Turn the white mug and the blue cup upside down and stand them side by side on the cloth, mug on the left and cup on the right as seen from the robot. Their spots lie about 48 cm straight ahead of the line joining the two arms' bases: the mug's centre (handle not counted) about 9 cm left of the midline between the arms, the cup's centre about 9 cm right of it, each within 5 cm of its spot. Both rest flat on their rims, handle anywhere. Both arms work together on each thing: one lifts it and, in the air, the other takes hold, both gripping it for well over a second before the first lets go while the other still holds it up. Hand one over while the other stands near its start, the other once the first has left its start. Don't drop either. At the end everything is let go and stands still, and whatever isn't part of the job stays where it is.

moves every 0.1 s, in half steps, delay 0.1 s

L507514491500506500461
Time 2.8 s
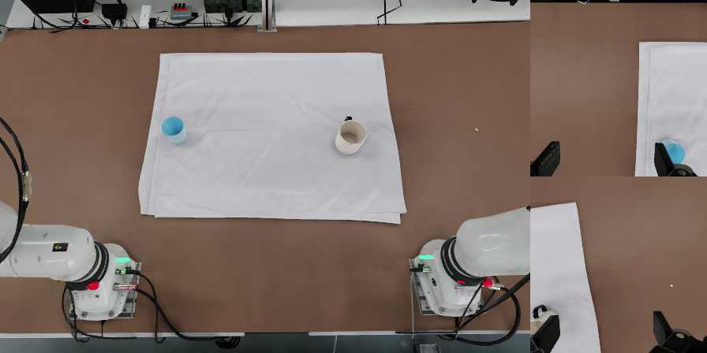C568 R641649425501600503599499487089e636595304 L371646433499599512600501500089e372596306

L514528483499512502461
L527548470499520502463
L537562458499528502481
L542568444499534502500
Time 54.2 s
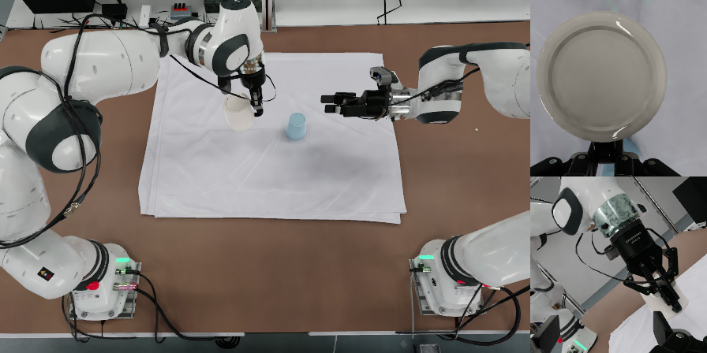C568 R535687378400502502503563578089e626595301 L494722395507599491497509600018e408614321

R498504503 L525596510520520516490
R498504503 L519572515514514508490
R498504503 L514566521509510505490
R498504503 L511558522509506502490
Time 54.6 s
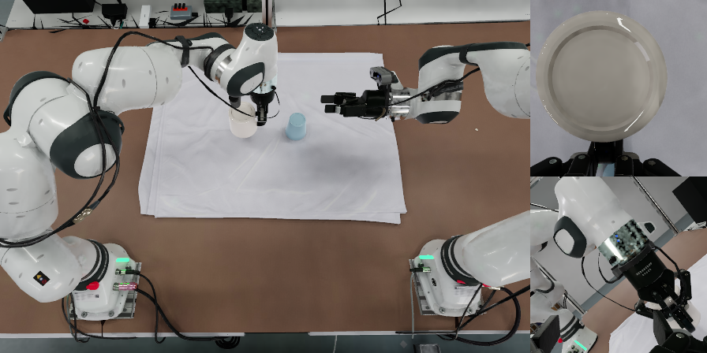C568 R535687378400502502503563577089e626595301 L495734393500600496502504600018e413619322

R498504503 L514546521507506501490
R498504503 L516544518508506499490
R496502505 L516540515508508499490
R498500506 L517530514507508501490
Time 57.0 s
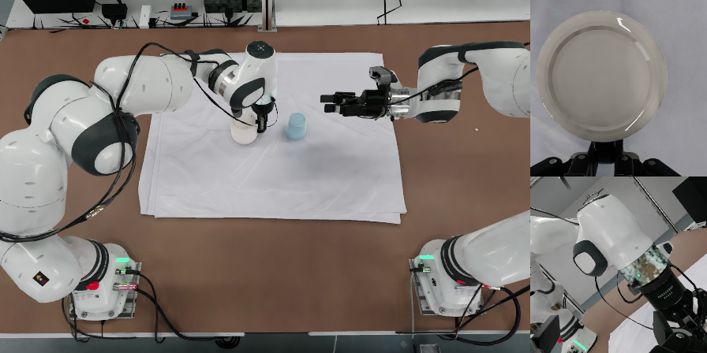C568 R534687378400502502503563577089e625595302 L496747395500600498503502600018e417624325

L511506506504504501490
L506504505
L502502504
hold
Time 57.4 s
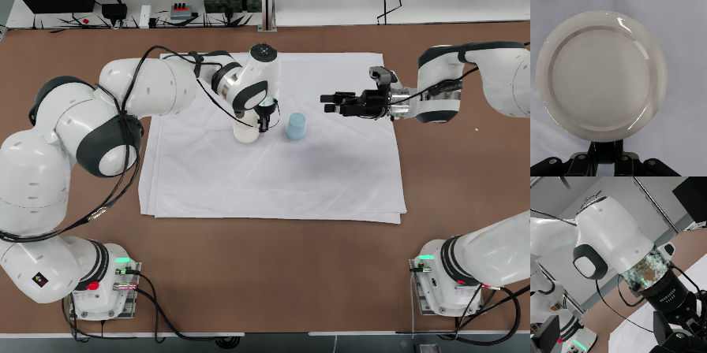C568 R534687378400502502503563577089e625595302 L497748396499600500505500600018e418625325

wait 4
L498506499
L498510499
L498514499
L498516499
L498520499
L498524499
L498528499
L500500500
hold
hold
hold
L500500500500500500532
L500500500500500500532
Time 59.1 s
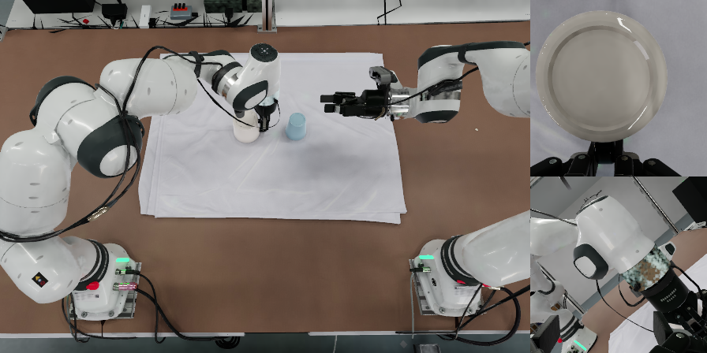C568 R534687378400502502503563577089e625595302 L497748396499600500505500600018e418626325

L500500500500500500532
L500502497500500500521
L501502496500500500507
L499504494
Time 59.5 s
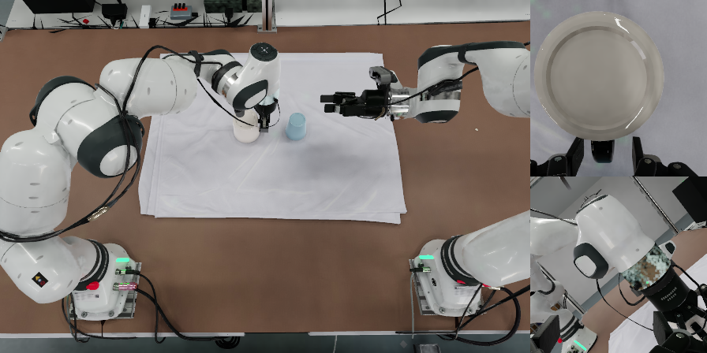C568 R534687378400502502503563577089e625595302 L497747396499600501504499600050e418626325

L499504494
L498502496
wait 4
L498480499
L498458499
L498422499
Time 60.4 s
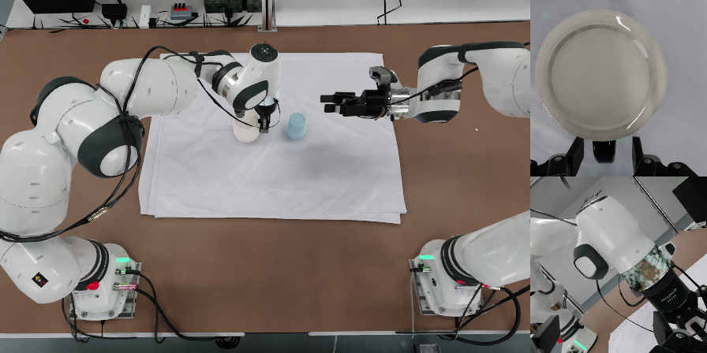C568 R534687378400502502503563577089e625595302 L498747396499600501505499600050e418625324

L497388498
L495364493
L493354489
L494362488496500502539
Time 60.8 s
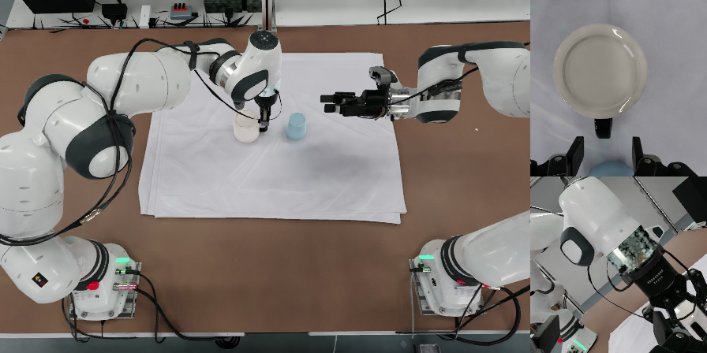C568 R534687378400502502503563577089e625595302 L498732398500600502505498600050e415620321

L496376486494500501539
L497404488494500501538
L500428487494500501523
L503456487493500499510
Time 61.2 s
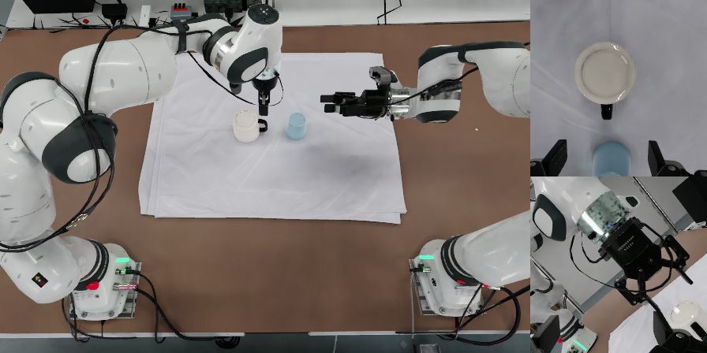C568 R534687378400502502503563577089e625595302 L497717398499600503504497600084e412615318

L503476487493500499500
L503486487493500499500
L503490487493500499500
L503490487493500499500
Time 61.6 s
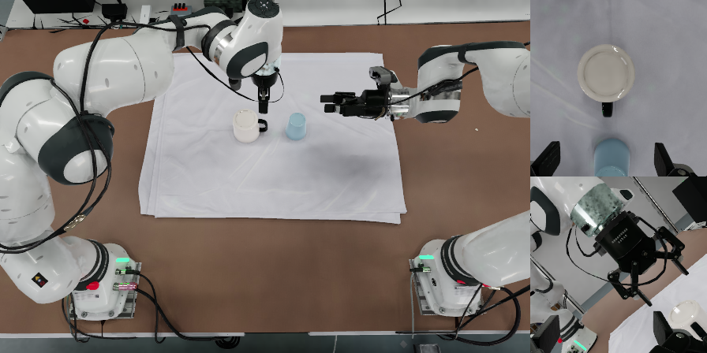C568 R534687378400502502503563577089e625595302 L497714398499600503504497600089e412614317

L503490487494500498500
L506490489494500498500
L506492489
L503494493
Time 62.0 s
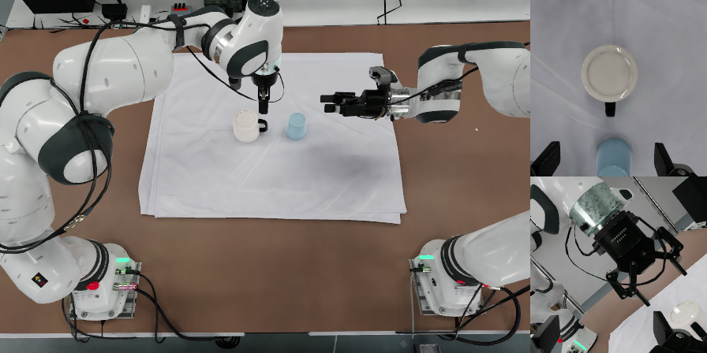C568 R534687378400502502503563577089e625595302 L497713397498600501503499600089e412614317

L502496497
hold
hold
hold
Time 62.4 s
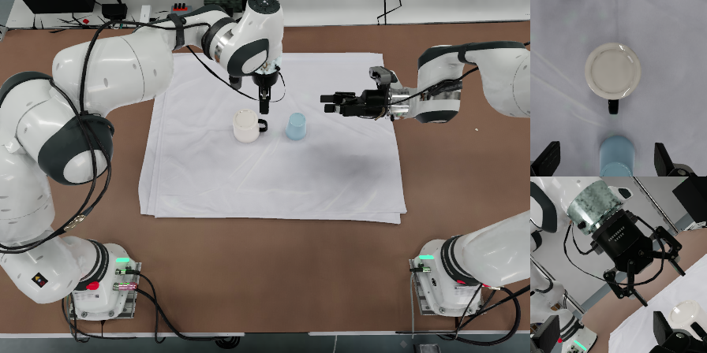C568 R534687378400502502503563577089e625595302 L498713396499600500504500600089e412614317

hold
hold
hold
hold
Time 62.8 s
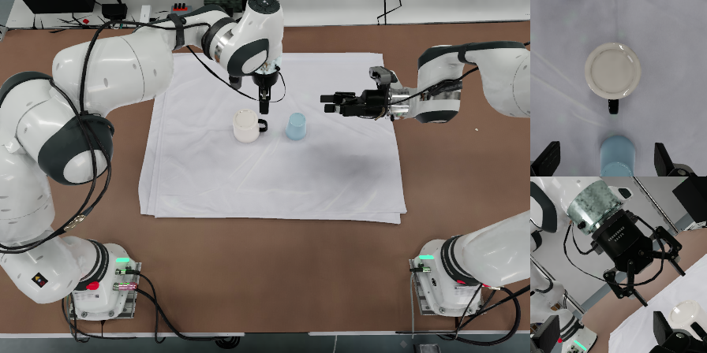C568 R534687378400502502503563577089e625595302 L498713396499600500504500600089e412614317

hold
hold
hold
hold
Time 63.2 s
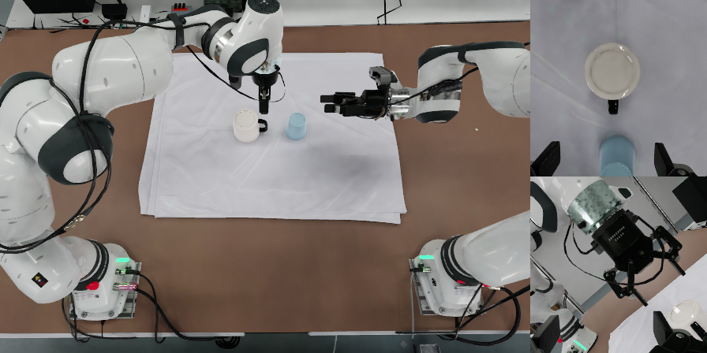C568 R534687378400502502503563577089e625595302 L497713396499600500504500600089e412614317

hold
hold
hold
hold
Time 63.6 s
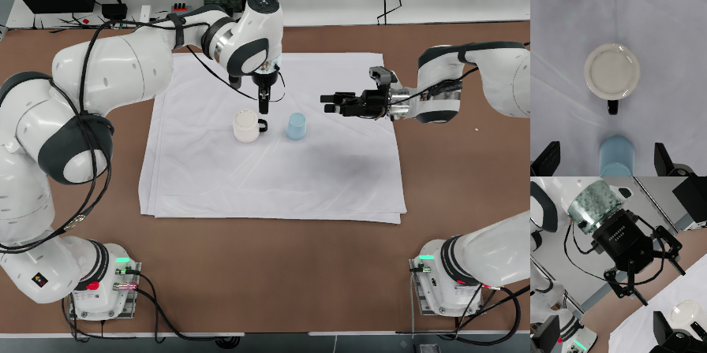C568 R534687378400502502503563577089e625595302 L497713396499600500504500600089e412614317

done
